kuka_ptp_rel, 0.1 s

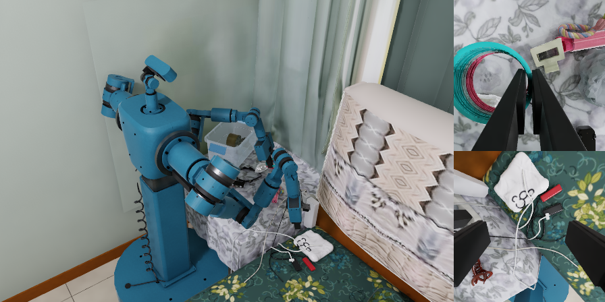R joints 134 -108 92 115 -29 -142 -153, 385 -418 169, 25 -1 -97, -66 -73 -16, 72. L joints 21 112 -32 -35 -50 75 9, 604 -8 101, 17 -29 -94, -85 -52 0, 5. Camera -543 -1209 1314, 48 67 -56, 81 -59 0

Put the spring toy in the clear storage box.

L: PTP_REL {A1 -1.13, A2 -0.38, A3 -0.56, A4 -3.32, A5 1.26, A6 4.26, A7 -8.21}
L: GRIP(0.0)
